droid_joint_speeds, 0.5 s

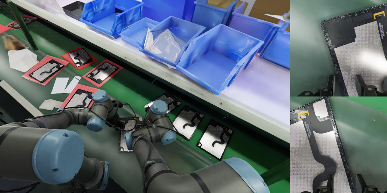R joints -35 -117 -104 -43 103 32, 415 163 38, -9 22 -97, 39 -89 -24, 36. L joints -58 -82 -144 -46 78 8, 355 303 33, 10 -20 -97, 40 -89 22, 35. Camera 51 -115 975, 50 37 -78, 59 -80 0

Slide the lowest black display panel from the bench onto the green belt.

[-0.01, -0.06, 0.12, -0.13, 0.02, -0.28, 0.59, 0.00, 0.08, -0.08, 0.05, -0.02, -0.27, 0.59]
